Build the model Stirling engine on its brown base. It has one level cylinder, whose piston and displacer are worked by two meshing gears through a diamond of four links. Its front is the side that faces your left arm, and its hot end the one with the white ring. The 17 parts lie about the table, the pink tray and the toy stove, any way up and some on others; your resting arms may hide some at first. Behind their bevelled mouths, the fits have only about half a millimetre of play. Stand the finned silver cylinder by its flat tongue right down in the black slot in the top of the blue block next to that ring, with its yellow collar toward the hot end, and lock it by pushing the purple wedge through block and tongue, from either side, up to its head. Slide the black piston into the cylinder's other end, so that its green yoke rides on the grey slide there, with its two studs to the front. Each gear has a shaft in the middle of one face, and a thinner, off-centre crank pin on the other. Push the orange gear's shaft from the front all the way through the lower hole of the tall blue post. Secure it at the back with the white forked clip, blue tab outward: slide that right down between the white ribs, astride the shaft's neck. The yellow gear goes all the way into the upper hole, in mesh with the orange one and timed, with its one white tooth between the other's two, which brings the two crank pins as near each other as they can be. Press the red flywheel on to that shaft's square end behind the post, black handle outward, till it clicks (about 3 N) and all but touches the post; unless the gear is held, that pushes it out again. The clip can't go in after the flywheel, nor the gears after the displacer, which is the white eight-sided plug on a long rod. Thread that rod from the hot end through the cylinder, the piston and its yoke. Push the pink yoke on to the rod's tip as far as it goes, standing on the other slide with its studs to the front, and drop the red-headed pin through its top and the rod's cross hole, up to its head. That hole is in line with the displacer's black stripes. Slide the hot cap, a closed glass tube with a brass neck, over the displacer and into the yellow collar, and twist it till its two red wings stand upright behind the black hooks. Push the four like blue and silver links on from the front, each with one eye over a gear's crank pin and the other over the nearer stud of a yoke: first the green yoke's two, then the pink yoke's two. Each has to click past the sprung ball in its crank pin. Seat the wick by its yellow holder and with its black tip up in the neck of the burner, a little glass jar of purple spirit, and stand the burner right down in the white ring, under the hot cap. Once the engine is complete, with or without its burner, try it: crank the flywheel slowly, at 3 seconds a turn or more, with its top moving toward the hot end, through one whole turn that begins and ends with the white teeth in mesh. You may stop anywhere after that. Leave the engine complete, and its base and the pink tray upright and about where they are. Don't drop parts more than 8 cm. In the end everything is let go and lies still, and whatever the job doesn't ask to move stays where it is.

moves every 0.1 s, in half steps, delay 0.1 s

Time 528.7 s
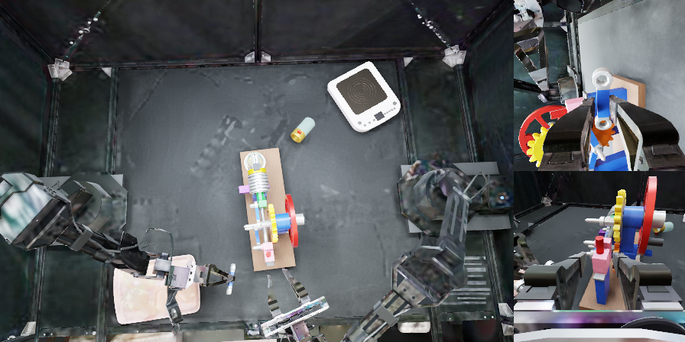C576 R514726245460522589592505540029 L490739243595529487471596500011

L513472577530478472490
L509480553517484481490
L507484547517486483490
L505482546519486483490
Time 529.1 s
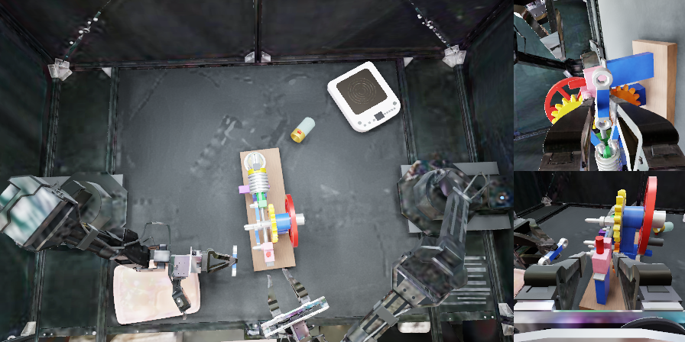C576 R514726245460522589592505540029 L491735253599516500485598513011

L505482548519486483490
L504488534511490491490
L506492528511492493490
L506492526511492493490
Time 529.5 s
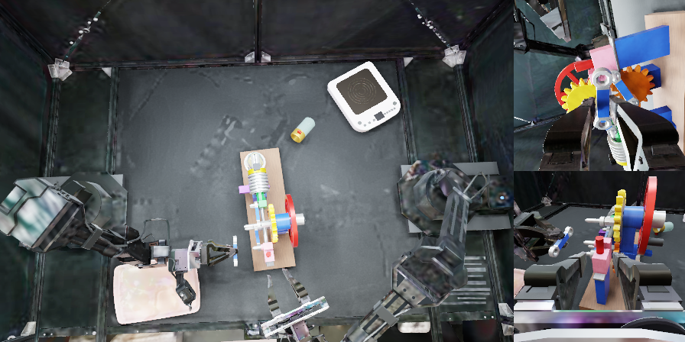C576 R514726245460522589592505540029 L492732258599508506491597522011

L508490529509492493490
L508490527509492493490
L508490525509492493490
L509490523509494493490
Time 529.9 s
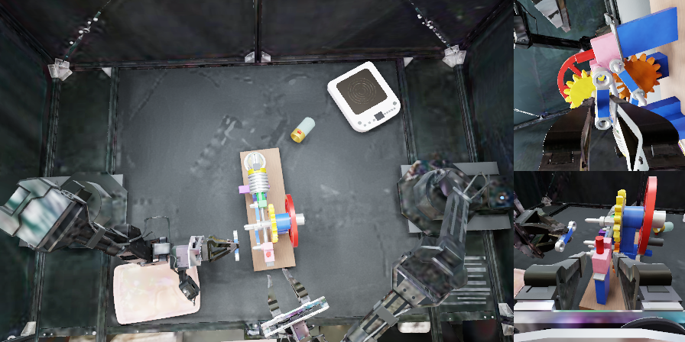C576 R514726245460522589592505540029 L492731262599504510493596527011

L509490523507494492490
L509490519504494494490
L507494512
L506494506
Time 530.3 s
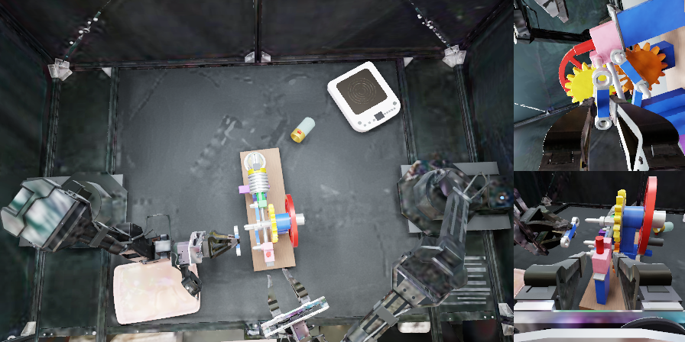C576 R514726245460522589592505540029 L493730264599501513495595531011

L506494506
L506494506
L506494506
L506496504
L504498502
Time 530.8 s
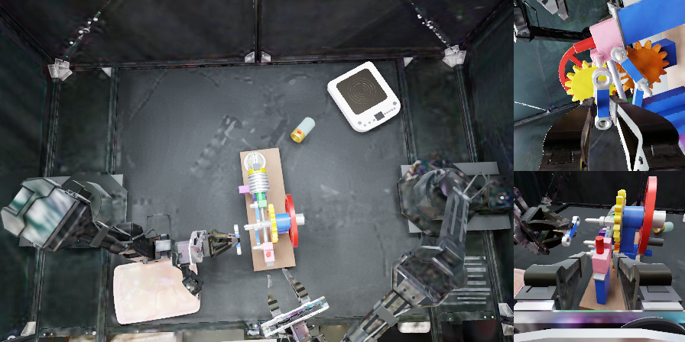C576 R514726245460522589592505540029 L493730265599501514495595531011

hold
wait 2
L506500500
L510500503
L514498503
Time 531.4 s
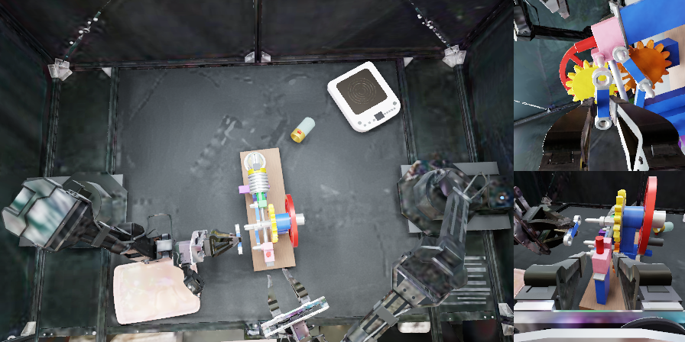C576 R514726245460522589592505540029 L494730265599500514496595531011

L514502503
L510502501
L504502500
hold
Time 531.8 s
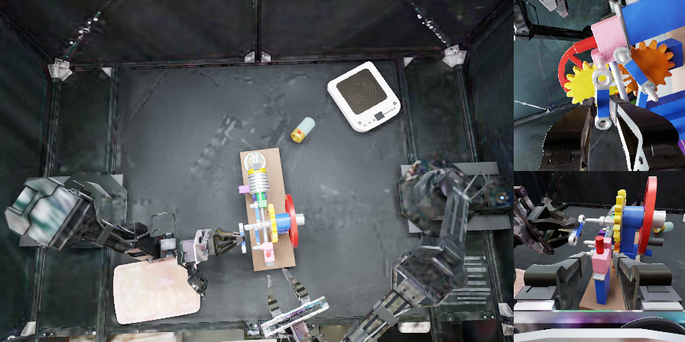C576 R514726245460522589592505540029 L496730266599500514496595531011

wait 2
L502500498
L506498498
L508500501502500500490
L510500501
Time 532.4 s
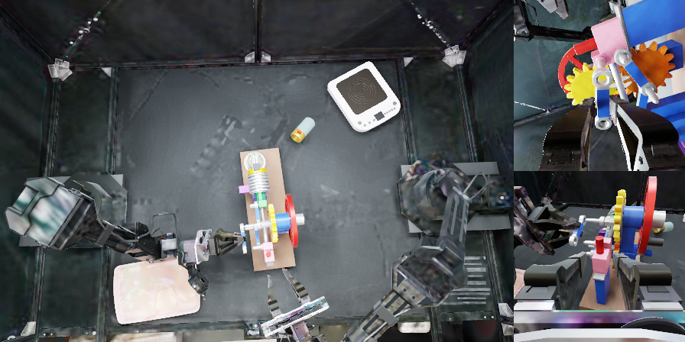C576 R514726245460522589592505540029 L497730265599500514496595531011

L512500503
L514500503
L514500503
L514500503
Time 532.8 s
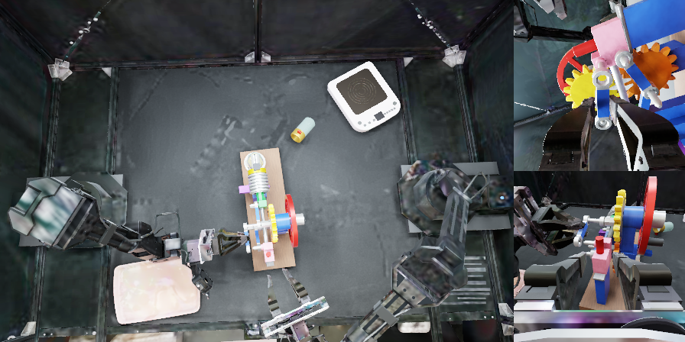C576 R514726245460522589592505540029 L499730266599500514496595531011

L512500501
L510500503
L510500503
L510500501
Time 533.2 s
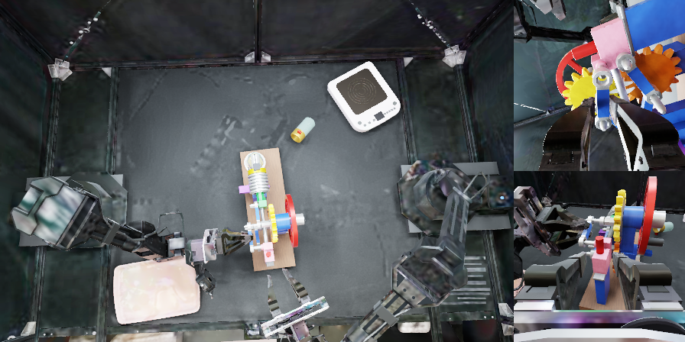C576 R514726245460522589592505540029 L501730266599500514496595531011

L512500501
L514500503
L516500501
L518500501
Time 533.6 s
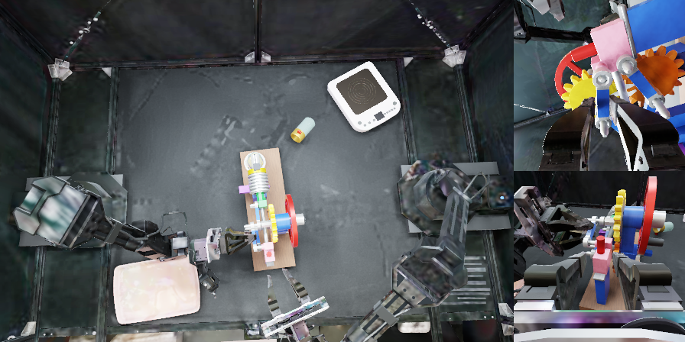C576 R514726245460522589592505540029 L503730266599500514496595531011

L514500503
L508500501
hold
hold
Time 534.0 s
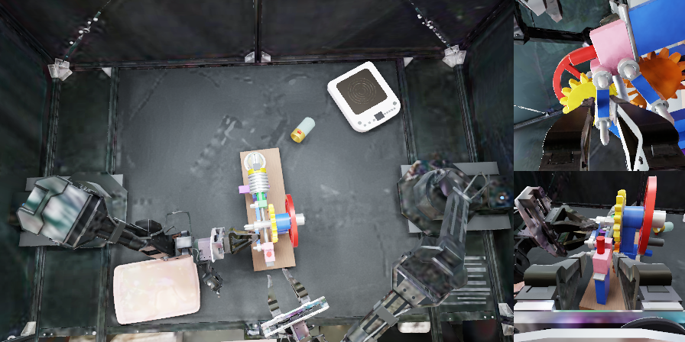C576 R514726245460522589592505540029 L505730267599500514496595532011

hold
L502498498500500500514
L502498500500500500512
L502498500500500500510
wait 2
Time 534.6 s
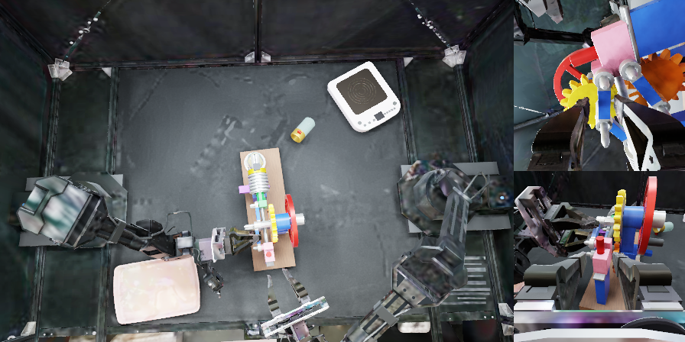C576 R514726245460522589592505540029 L505730267599500514496595532022

hold
L480500499
L466500496
L458498493
L469496488
L473494490
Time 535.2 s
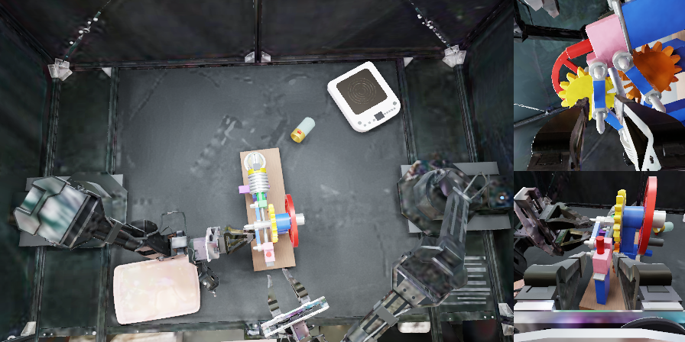C576 R514726245460522589592505540029 L502730267599500515495595532023

L474496492
L472496492
L475496490
L475496490
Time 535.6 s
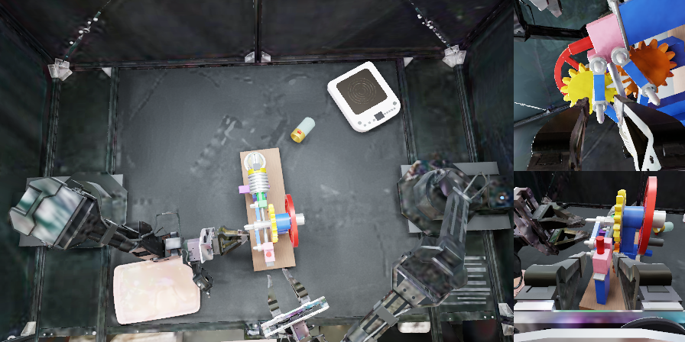C576 R514726245460522589592505540029 L498730267599500515495594533023

L475496490
L476498492
L482498493
L488496495
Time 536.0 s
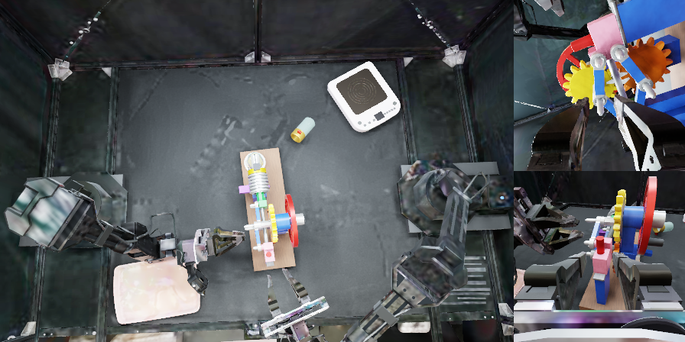C576 R514726245460522589592505540029 L495730266599500515495594533023

L490498495
L492498495
L492498495
L492498495
L494498496
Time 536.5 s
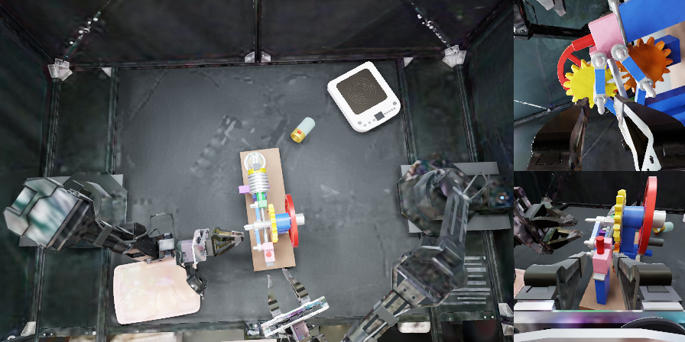C576 R514726245460522589592505540029 L495730266599500515495595532023

L496500498
hold
hold
hold
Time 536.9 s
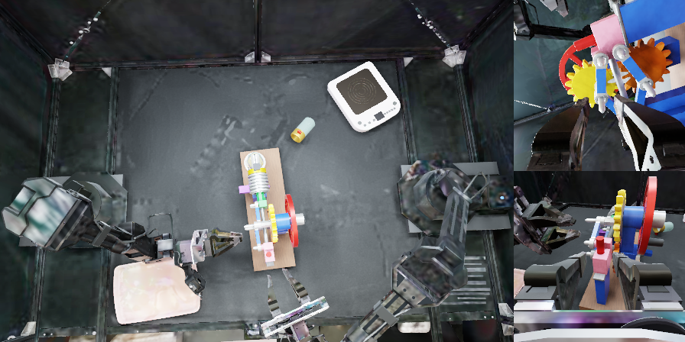C576 R514726245460522589592505540029 L494729265599500514496595532023

hold
R502470502492500503523
R504440504486500507523
R506416506481500511512
R507414520479502509500
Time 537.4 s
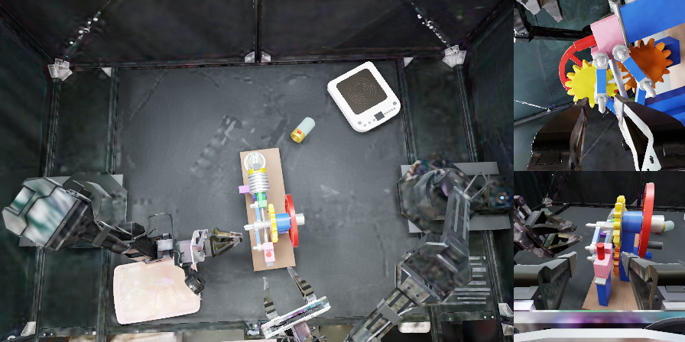C576 R514721246459525588591510539051 L494729265599500514496595532023

R506420534478504503500
R505422544476506500500
R501446540482506501500
R502448564476510496500 L487456491493504491532
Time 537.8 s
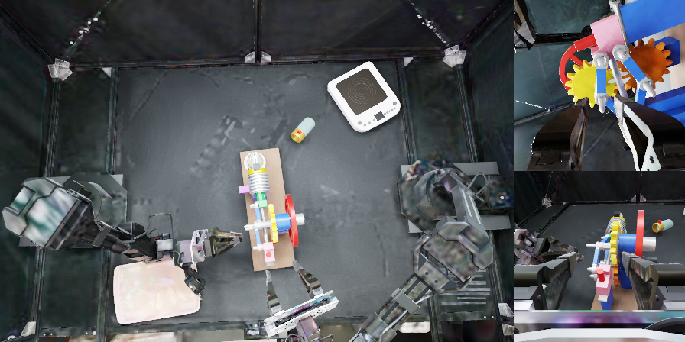C576 R515708250460535585592517536051 L494729265599500514496595532023

R504444588469512490500 L473410480485510483532
R503446602465514488500 L473396478477512480519
R506462599469514488500 L479410487475510484500
R506478587473510488500 L484422495475508488500
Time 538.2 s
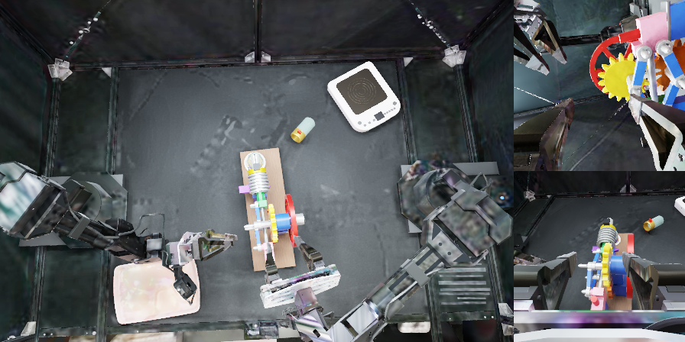C576 R516699264469551580595517526051 L491716263599492510506597523053

R511486583473510488500 L496428500472508492500
R513492583471510488500 L506436506470506496500
R513496579471510488500 L513446511472506500500
R513500577471508488500 L527448522470502502500
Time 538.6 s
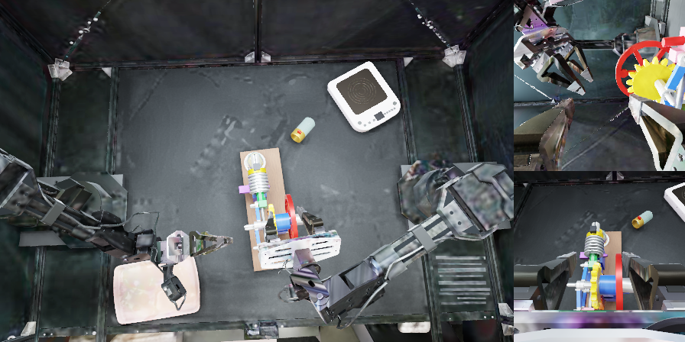C576 R517696278478566572597514518051 L489704262599489506511599505053

R517506577469508488500 L538448527468500504500
R518506567471508490500 L538454527472500504500
R519510569468508492500 L546456535469498508500
R521514570466508492500 L553458544467498510500
